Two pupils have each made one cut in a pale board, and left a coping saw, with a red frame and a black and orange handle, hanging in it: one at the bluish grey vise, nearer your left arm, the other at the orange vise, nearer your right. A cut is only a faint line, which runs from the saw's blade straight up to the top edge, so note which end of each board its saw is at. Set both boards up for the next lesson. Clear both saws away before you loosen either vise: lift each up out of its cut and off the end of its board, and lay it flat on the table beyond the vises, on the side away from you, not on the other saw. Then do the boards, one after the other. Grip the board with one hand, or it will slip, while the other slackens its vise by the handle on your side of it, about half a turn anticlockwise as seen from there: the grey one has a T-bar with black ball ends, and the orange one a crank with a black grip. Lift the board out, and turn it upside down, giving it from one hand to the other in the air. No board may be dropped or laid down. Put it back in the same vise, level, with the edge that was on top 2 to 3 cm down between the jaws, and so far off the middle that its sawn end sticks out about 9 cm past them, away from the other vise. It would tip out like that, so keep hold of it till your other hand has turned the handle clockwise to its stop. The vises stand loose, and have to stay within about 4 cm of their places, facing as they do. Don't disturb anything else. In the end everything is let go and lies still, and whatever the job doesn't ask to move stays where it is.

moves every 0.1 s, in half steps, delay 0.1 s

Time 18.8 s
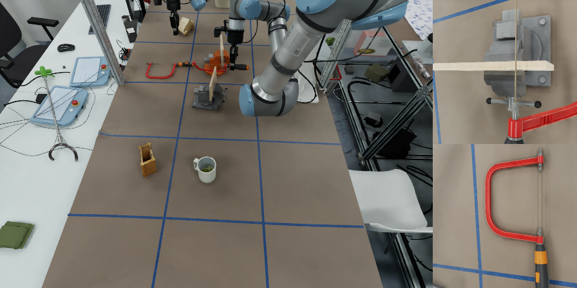C555 R443698580500591458506541591038 L520696505494593465516536592025

L514468579
L512480555
L505488534
L504494518
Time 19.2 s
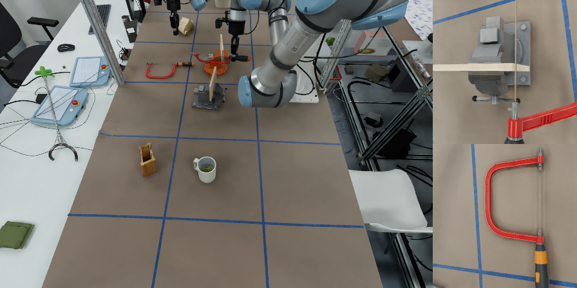C555 R443698580500591458506541591038 L521692514494594466516534592025

L501496508
L500498504
hold
hold
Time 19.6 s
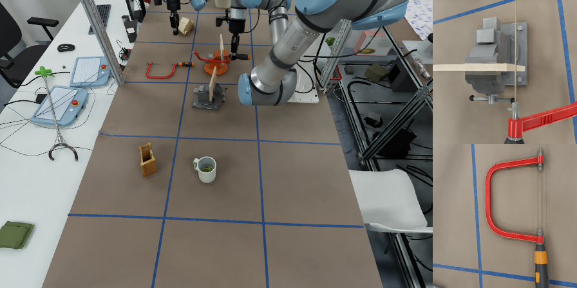C555 R443698580500591458506541591038 L521691516494594466516534592025

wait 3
R505498489500492504462 L487496495504498500490
R512496477503486508462 L475492492506496497490
R529490445504464520462 L440482480516492496490
R546482413505446530490 L408472467522488496490
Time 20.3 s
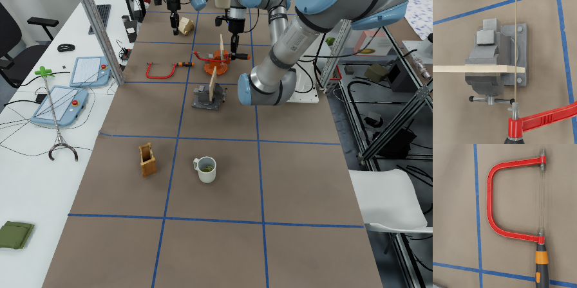C555 R443698580500591459505541591038 L521691516494594467516534593025

R566476377506420544475 L367468455532484495490
R583470349510400555489 L334466448540480494490
R600474333511384565500 L310478445544480494490
R613478324511374573500 L295490444548480493490
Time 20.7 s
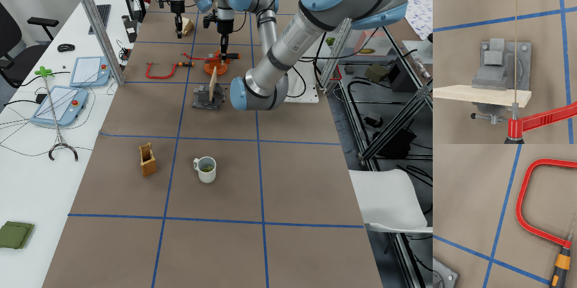C555 R450695566497592461470537588000 L506688512498598478510522597025

R625488327514366577500 L289516443548484493490
R634498330514362581500 L287534443550486493490
R643512343516360583500 L293560444550490493490
R648524356517358585500 L298578446548492493490
